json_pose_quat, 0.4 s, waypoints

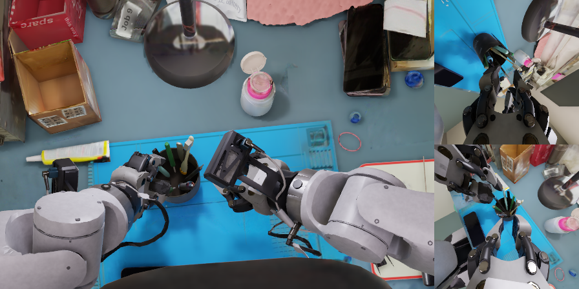R 343 -4 181, 35 75 -56, 88 -47 -8, 18. L 351 89 171, 48 -32 -82, 82 -16 55, 24. Camera 189 1 1022, 23 -1 -97, -4 -100 0
{"right": {"position": [0.343, -0.004, 0.181], "rotation": [0.271, -0.769, -0.436, -0.380], "gripper": 0.018}, "left": {"position": [0.351, 0.089, 0.171], "rotation": [0.286, 0.754, 0.582, 0.100], "gripper": 0.024}}

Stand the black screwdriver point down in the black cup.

{"right": {"position": [0.324, 0.031, 0.182], "rotation": [0.160, -0.764, -0.539, -0.315], "gripper": 0.019}, "left": {"position": [0.364, 0.107, 0.187], "rotation": [0.490, 0.753, 0.414, 0.149], "gripper": 0.033}}
